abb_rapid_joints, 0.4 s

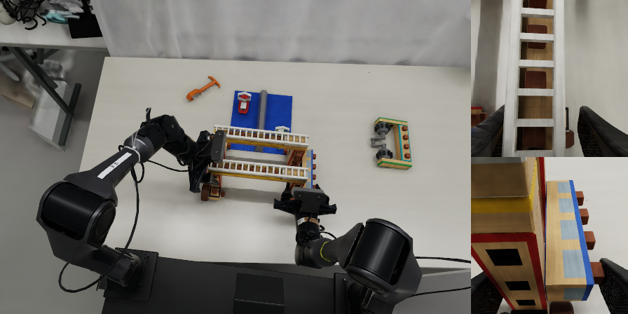R joints 66 108 -20 68 -58 -7, 266 -138 75, 87 1 -49, 2 -100 1, 74. L joints -16 95 -56 -38 57 95, 261 105 142, -5 -51 -86, -100 1 5, 54. Camera -38 35 950, 39 3 -92, 11 -99 2
T_ROB_R: MoveAbsJ [66.1,108.0,-19.6,68.3,-57.7,-7.0], vmax, fine, tool0;
T_ROB_R: g_MoveTo 74.4;
T_ROB_L: MoveAbsJ [-16.5,95.1,-56.4,-37.8,56.9,94.7], vmax, fine, tool0;
T_ROB_L: g_MoveTo 53.6;

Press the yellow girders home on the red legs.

T_ROB_R: g_MoveTo 34.1;
T_ROB_L: MoveAbsJ [-12.4,93.2,-56.2,-37.4,59.1,96.5], vmax, fine, tool0;
T_ROB_L: g_MoveTo 54.4;
